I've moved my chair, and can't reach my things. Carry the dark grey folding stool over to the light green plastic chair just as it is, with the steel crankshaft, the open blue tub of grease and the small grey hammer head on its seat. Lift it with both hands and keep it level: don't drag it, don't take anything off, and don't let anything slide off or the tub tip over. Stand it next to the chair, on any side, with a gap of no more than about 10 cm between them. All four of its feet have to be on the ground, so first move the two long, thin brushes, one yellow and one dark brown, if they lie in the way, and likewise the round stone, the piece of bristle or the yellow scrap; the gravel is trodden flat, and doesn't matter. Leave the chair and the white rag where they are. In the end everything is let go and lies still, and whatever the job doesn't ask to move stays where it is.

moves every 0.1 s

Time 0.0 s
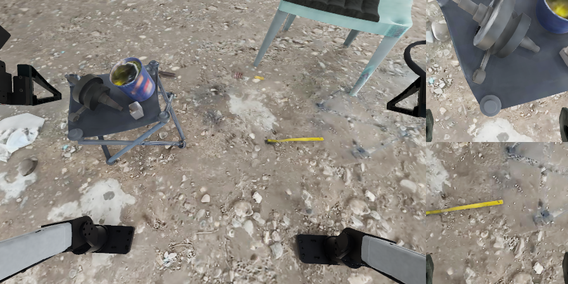C563 R600565301506588548600498492098 L406565312502588548600500497098

R486504505501495501460 L495503502501498499460
R472507509501490502460 L491506504501495498460
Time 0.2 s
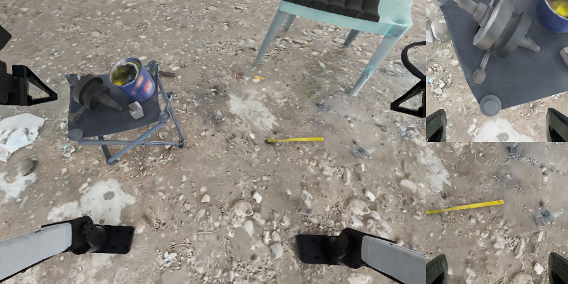C563 R598566302504588547600498495068 L405566313502588548600499497068

R475506508501491502460 L493505504501496498460
R471504508503493505467 L492504505503493495477
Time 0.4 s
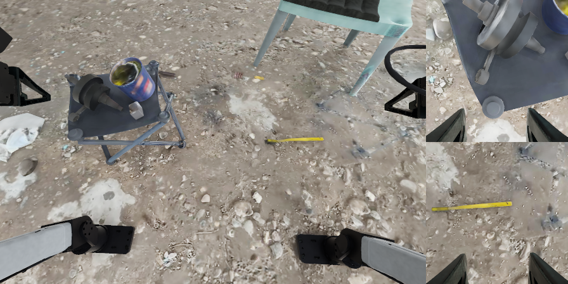C563 R594568303501588547600498500039 L404567313501588548600499500042

R465505511504494509479 L490505506505491493488
R457507511505493512494 L488507506506489491500
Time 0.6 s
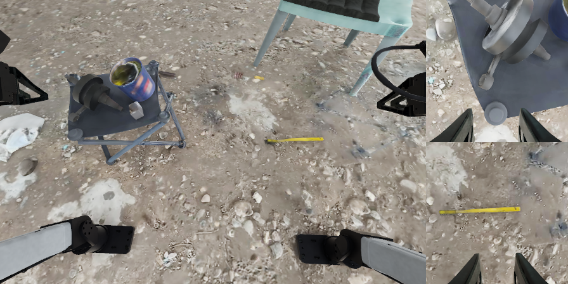C563 R589570306497587549600501505027 L402569315501587549600496505036

R454506511505495516500 L490505505509488488500
R453505509505497519500 L491503504511486485500
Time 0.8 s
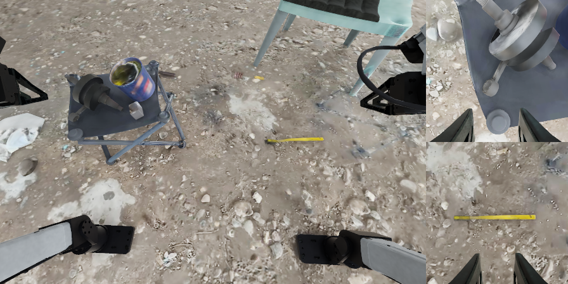C563 R583571309490585551599507508026 L399571316501585553599491512036

R463502505504499517500 L496500501509489487500
R462503504502499518500 L496500502509490486500
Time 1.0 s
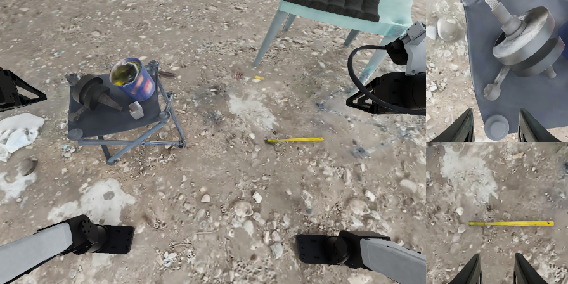C563 R577573311483583553599515509026 L397572317503583556597484518036

R458502507503498520500 L494501505511489485500
R463502505502498518500 L495501504509491487500
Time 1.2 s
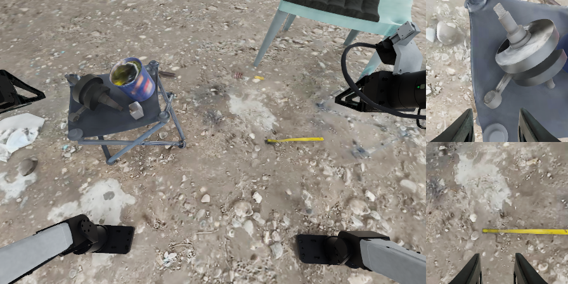C563 R572574313476580555597522510026 L395573318504580560594477524036

R462503504499498519500 L497501503509491486500
R458502506499497520500 L495500505511491485500
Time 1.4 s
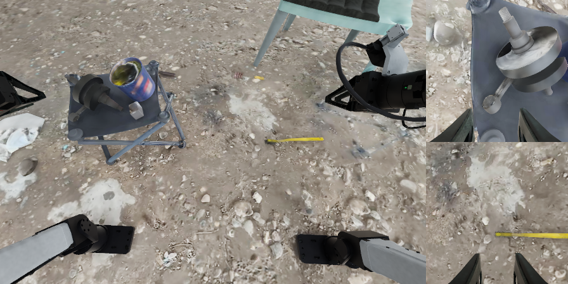C563 R567575315469577556595530512026 L393574319506577563592471527036

R460502505499497518500 L495500503510491486500
R459507505496496519500 L496501503510492485500
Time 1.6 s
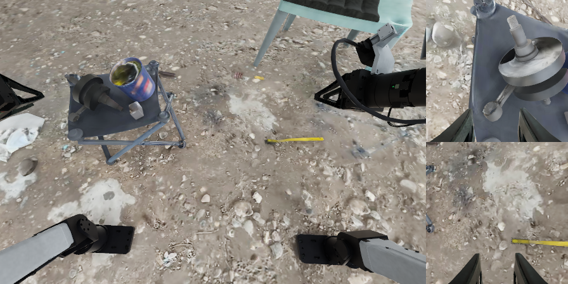C563 R561575317462573556592537514026 L392575319507574567588463531036

R456509507495496520500 L495501505511492485500
R458510506494496519500 L495501504511493486500
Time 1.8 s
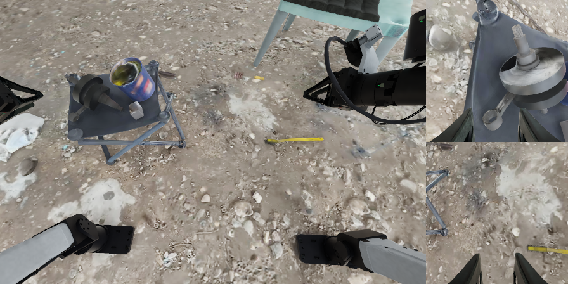C563 R555576319455570555588545516026 L390577320508570571583456533036

R457511505492495520500 L496501504511493485500
R455509506492495521500 L495501504511494484500
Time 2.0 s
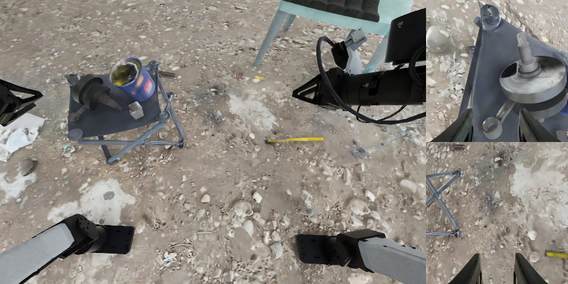C563 R550578322447566554583553517026 L388578321509566575579449535036

R457509505492495519500 L495500504510494485500
R456511503490494519500 L495501504510495485500
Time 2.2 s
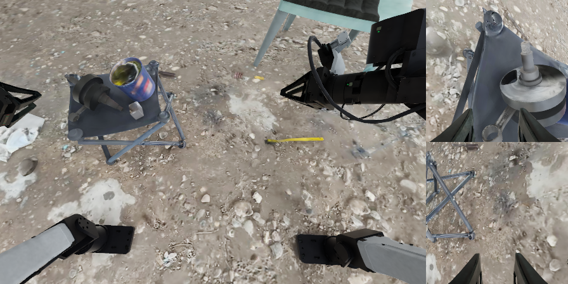C563 R543579324440562551578561518026 L386579322510561578574442535036

R455510505489493519500 L495501505511496485500
R457510504489493518500 L495501503510497485500
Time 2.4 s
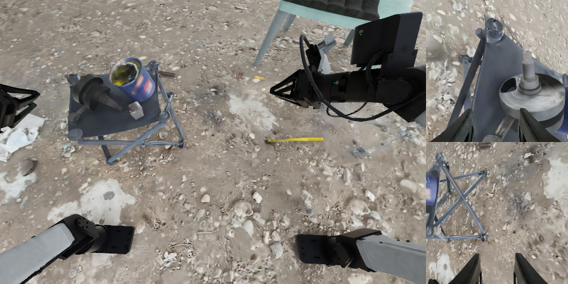C563 R537581327434557548571568518026 L384581323511557582569436535036

R456511503488493518500 L496502503510498485500
R455510503488492518500 L495503505511499485500
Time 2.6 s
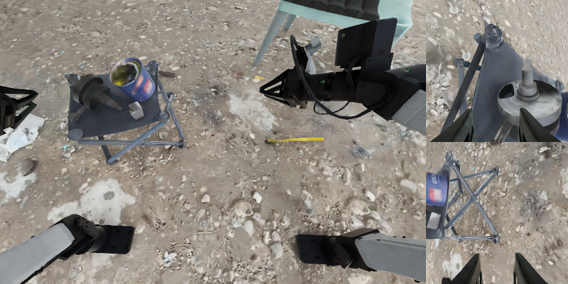C563 R533582328429554545567572518026 L383581324512553584565432533036

R458510502487492516500 L495504505509499485500
R458511502485491515500 L496507505508500484500
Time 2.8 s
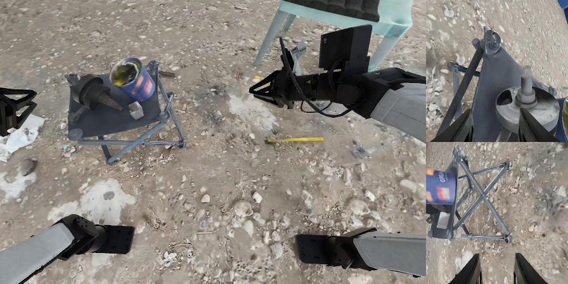C563 R525586331422550539559580516026 L380582325514546588559425530036

R456507504486490516500 L495507505508501484500
R457500505489491516500 L495508504507502485500
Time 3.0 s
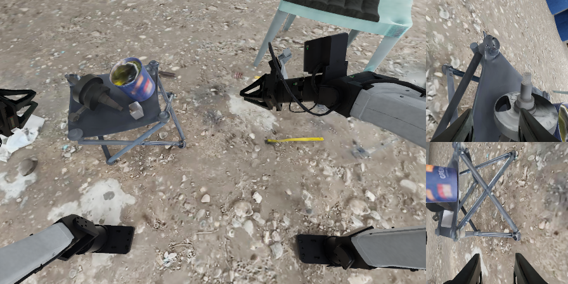C563 R519590332418546533552584512026 L379584327516541590554420527036

R455495506489490516500 L496509504507503485500
R454493507489489515500 L496508505508504485500
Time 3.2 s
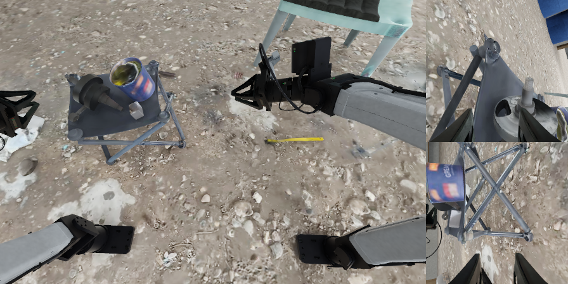C563 R513591334413542527546588509026 L377585328519537591549416523036

R456493507489489514500 L497508504507504485500
R456496506488489513500 L499510504506505484500
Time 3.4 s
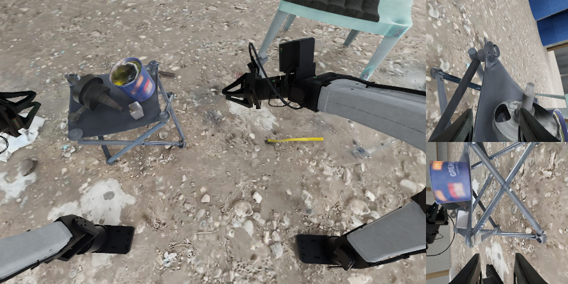C563 R506593337410538521540592506026 L376587329522532592544412519036

R455496506488488513500 L499510505506506485500
R457495505489488513500 L499510504505507486500
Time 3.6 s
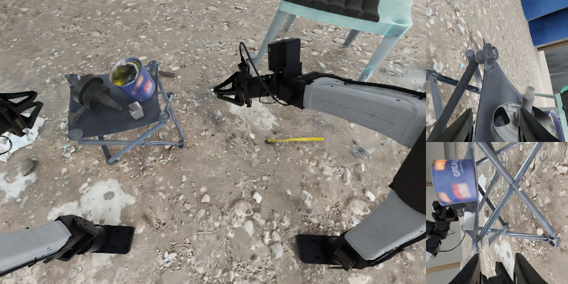C563 R500594339407533515534594503026 L375589331526527593539409516036

R456498503488487511500 L501512504504508485500
R455498502488486510500 L503512504505509486500
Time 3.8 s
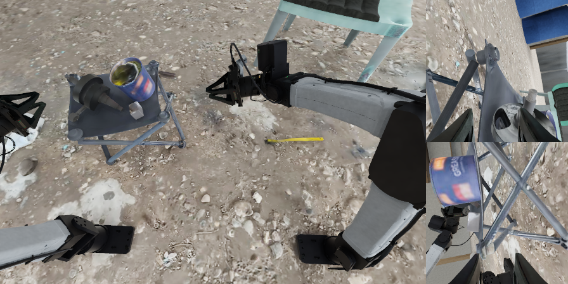C563 R494596341405529508529596499026 L374591332530523593535407512036

R453498501489486509500 L503512504504510486500
R453499500491486508500 L506514503503510486500
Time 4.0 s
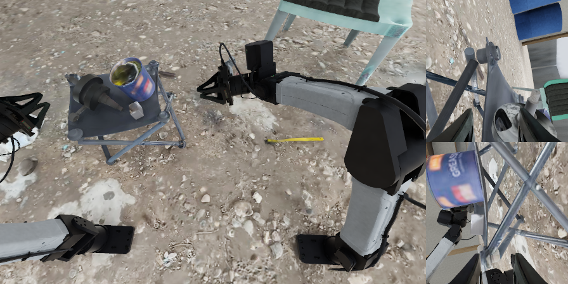C563 R487597342403525501525597495026 L374594334535519592530405508036

R453500499493487506500 L507513503502510488500
R458499498495489505500 L508511502501509490500
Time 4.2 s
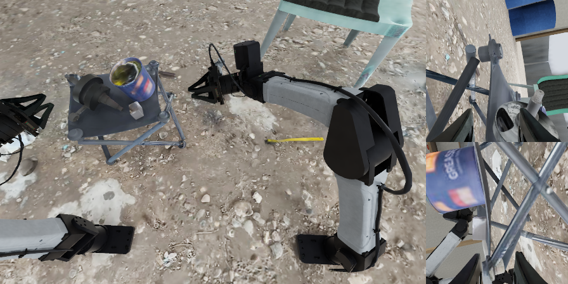C563 R479598344403523495523597494026 L374596335539516591525403506036

R463499496497491503500 L509510502501508492500
R468499496498492502500 L510507502501507495500
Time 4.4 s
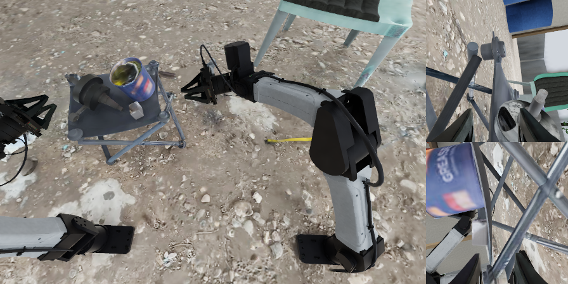C563 R474599344403522491523597493026 L374598335542514590523403505036

R472499497499493502500 L510507501500506496500
R476499497500494502500 L510506501501506497500
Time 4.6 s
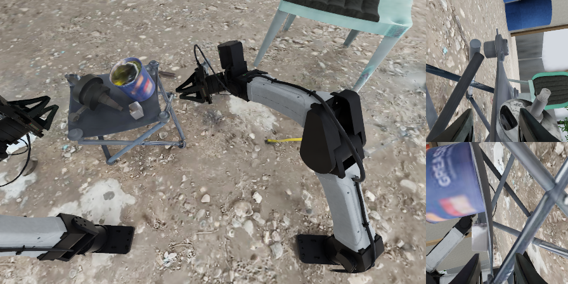C563 R470600344403522489523597493026 L375599335543514589521402505036

R483498496500495502500 L509504501501505498500
R485498495500496502500 L509504500500505498500
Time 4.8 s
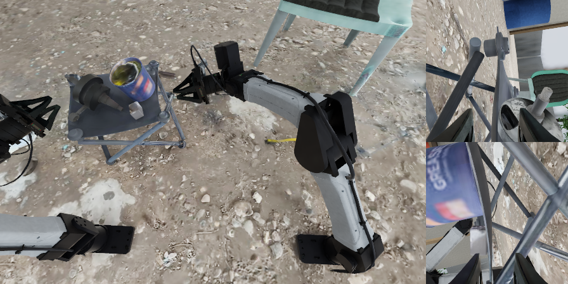C563 R468601345403521488522597493026 L375599336544513589521402504036

R486497495500496502500 L508503500500504498500
R485498495500496502500 L508503501500504499500
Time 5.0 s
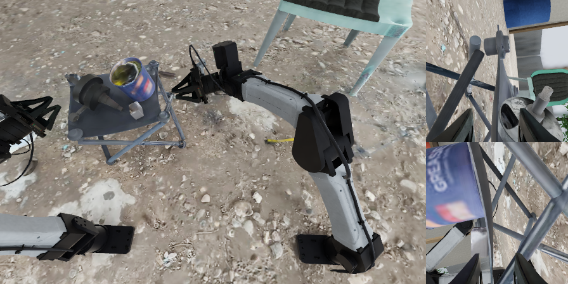C563 R467600345403521488522597494026 L376599336545513588520402504036

R485499495500496501500 L508504501500504499500
R485500494500496501500 L508504501501504499500
